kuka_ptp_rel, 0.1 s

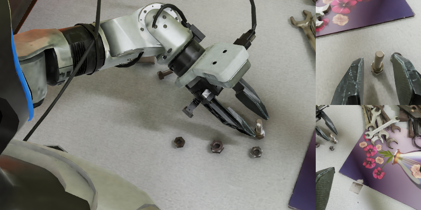R joints 28 -39 -70 -47 35 67 68, 164 -273 193, 74 34 -58, 41 -91 -2, 82. L joints -64 15 -76 57 -40 -16 -62, 268 -92 29, -26 -82 -51, -95 30 1, 24. Camera -64 -220 701, 40 33 -85, 38 -91 -17

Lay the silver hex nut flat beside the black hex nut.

L: PTP_REL {A1 -0.53, A2 2.75, A3 0.18, A4 -4.42, A5 -0.41, A6 2.29, A7 0.37}
L: GRIP(24.7)
